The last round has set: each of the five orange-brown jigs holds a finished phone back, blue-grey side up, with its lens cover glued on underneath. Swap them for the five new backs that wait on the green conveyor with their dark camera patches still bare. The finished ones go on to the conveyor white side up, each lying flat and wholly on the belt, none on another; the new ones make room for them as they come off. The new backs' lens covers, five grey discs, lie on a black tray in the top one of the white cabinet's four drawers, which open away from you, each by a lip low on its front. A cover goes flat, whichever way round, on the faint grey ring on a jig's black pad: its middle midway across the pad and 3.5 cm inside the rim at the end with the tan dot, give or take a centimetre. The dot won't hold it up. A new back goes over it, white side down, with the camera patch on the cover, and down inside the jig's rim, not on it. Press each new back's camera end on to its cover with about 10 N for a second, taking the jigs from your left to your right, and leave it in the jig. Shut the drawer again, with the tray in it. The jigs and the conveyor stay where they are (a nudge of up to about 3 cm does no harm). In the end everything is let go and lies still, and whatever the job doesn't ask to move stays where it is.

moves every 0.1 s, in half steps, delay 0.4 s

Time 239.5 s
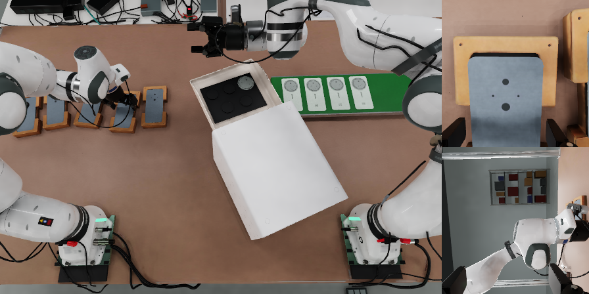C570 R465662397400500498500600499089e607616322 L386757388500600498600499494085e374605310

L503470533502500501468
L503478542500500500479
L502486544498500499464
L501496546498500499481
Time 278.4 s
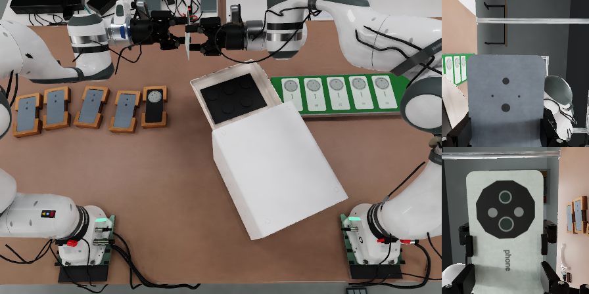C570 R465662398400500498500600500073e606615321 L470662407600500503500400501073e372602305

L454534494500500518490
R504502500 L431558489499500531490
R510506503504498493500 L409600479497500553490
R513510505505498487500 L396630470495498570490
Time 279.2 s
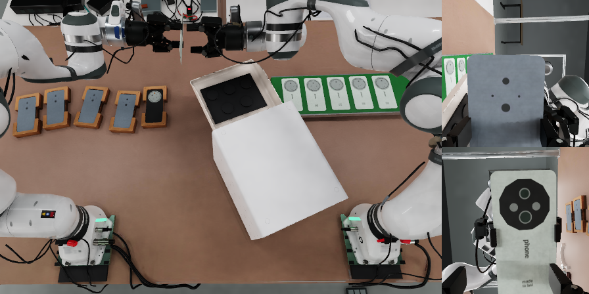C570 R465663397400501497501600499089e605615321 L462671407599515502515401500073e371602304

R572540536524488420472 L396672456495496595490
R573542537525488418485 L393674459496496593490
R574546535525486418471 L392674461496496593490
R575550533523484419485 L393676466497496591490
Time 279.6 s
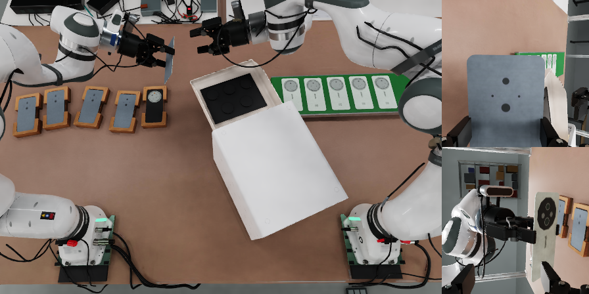C570 R470671401403525492524597506068e605615320 L448697403581558502558419502073e372600300

R578554537521484418472 L404670472497498582490
R577558543519484417485 L416664478498498572490
R570564544519486422475 L437644487499500554490
R562570544518488428488 L450626492499500540490
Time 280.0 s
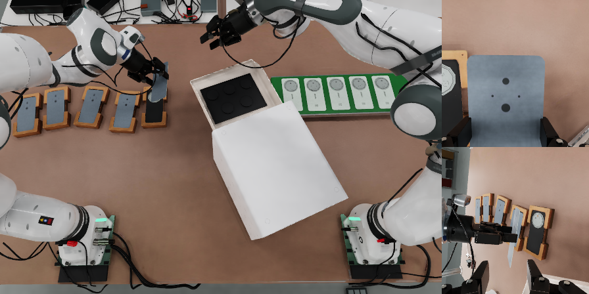C570 R481679406424564493562576520038e601615318 L432722398543590501590457505073e376600301

R550576538513490441485 L467592498500500525490
R544576528509494453495 L478564504501500514490
R536574517506496467495 L485534508502500508490
R534572509504498480500 L486516509
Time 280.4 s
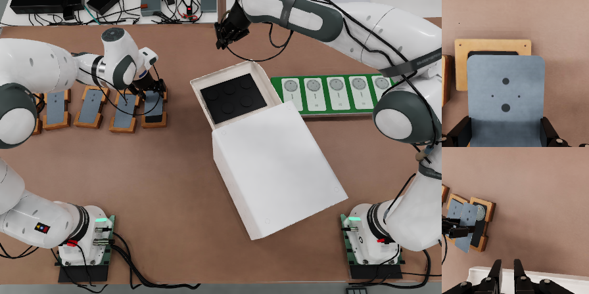C570 R492686410456590496584542533011e595618318 L421745393508600499600492506073e382605308

R531560501502500488500 L487508507
R530550498503500490500 L488506505
R530536495502500492500 L490508502
R528524494502500492500 L490508502
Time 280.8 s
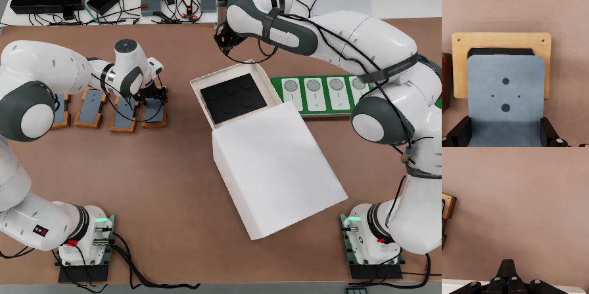C570 R496698413476597500590522539000e588625321 L419755393501600499600499506073e386610313

R527512496502500492500 L491510500
R527502496502500492500 L494512499
R526498498502500492500 L496512500
R526496498501500494500 L498512499
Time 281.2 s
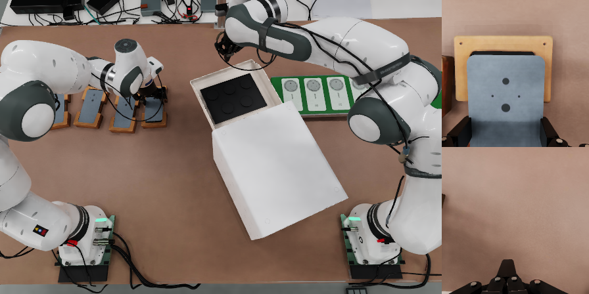C570 R497706413478598500590520538000e587627321 L419755394500600500600500506073e386610313

R526496498501500494500 L498510499
R526496498501500494500 L498506499
R524496497501500494500 L500504500
R519496494
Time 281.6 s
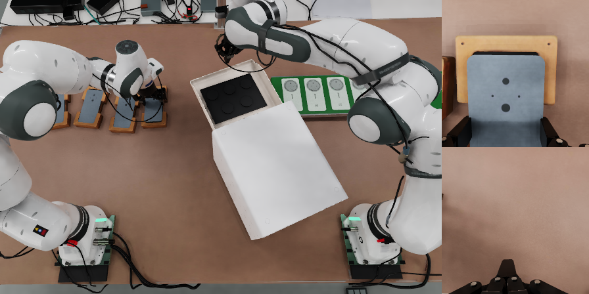C570 R497708412478598500590520538000e587627321 L418756394499600500600501506073e386610313

R511494492
R506496492
R503498495
hold
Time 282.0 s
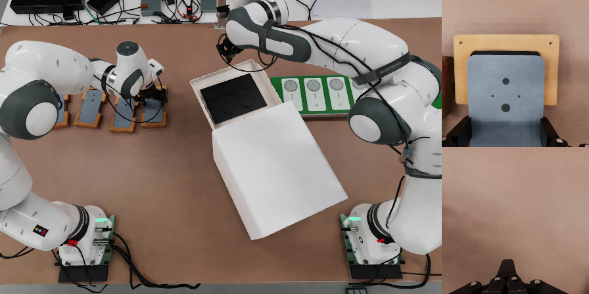C570 R499708413480598501591518538000e588626321 L418757394499600500600501506073e387611314

hold
hold
hold
hold
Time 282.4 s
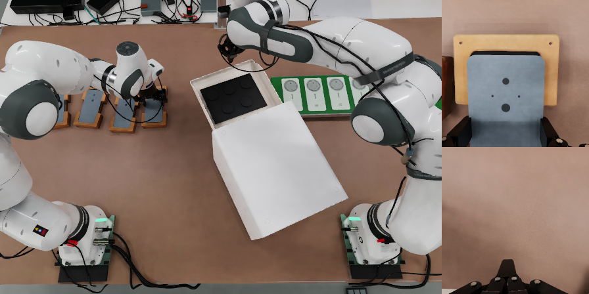C570 R500707412481598501591517538000e588625320 L418757394499600500600501506073e387611314

hold
R496502503
R496502503
hold
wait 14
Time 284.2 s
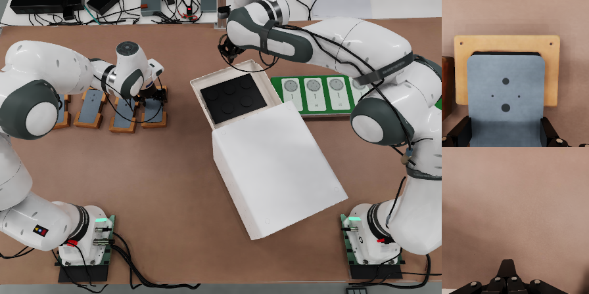C570 R500707412481598501591517538000e588625320 L418757394499600500600501506073e386611314

hold
R504500493 L500500500500500500514
R507500486496498498500 L500498500500500500512
R515500467492498494500 L500498500500500500512
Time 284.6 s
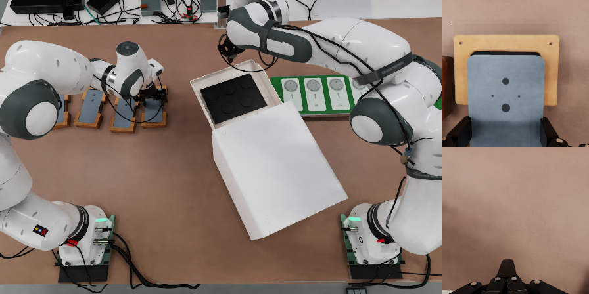C570 R500707412481598501591517538000e588625320 L418757394499600500600501506073e386611314

R524500450490498490500
R532496431484498487500 L500490500
R540492417482498486500 L500480500
R547488407482498483500 L500470509500500500490
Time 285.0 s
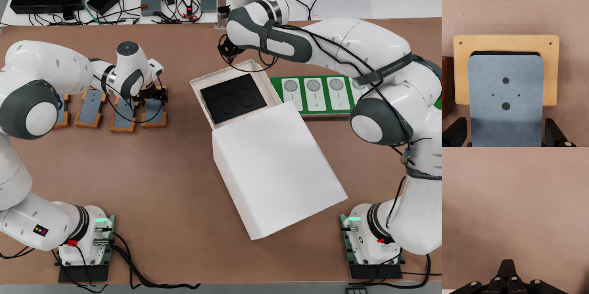C570 R500708412482598500591517538000e588625320 L418757394499600500600501506085e386611314

R552488398480498483500 L499460515498500499490
R554488393478496482500 L496466529498500499470
R556490390477496483500 L494474542498500499479
R556490390477498483500 L494486546498502499462
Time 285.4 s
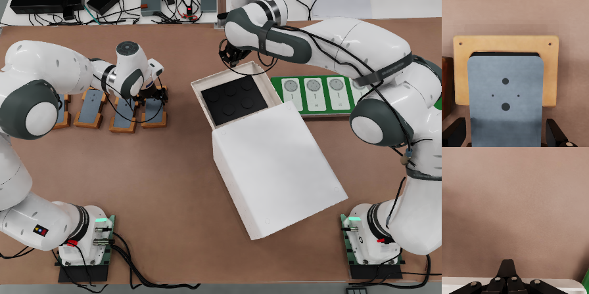C570 R503709404488599492591514538000e588624319 L418757394499600500600501506085e386611314

R556492390477498483500 L496496546496502500479
R556492390478498482500 L500506534496504500474
R556492390477496483500 L502510522496504500490
R556490390477496483500 L505510512496504500484
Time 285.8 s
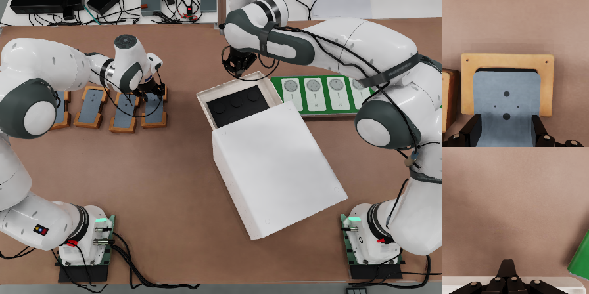C570 R509709392497598481592510538000e588621317 L418753399500600501600500507055e386611314

R555490389477498483500 L504508502496504500492
R555490389477498483500 L503504499496504500485
R554490390477498483500 L503502499496504500492
R551490396480498487500 L503500499496504500485
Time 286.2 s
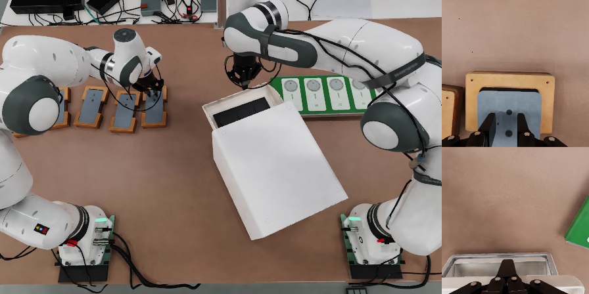C570 R515709379506595470592506538000e589619314 L417753404500600502600500508026e385612317

R547490403483498489500 L503500499496504498493
R541490413488500493500 L504504500498502499491
R538490420488500496500 L503506499
R533490429491502500500 L503508499
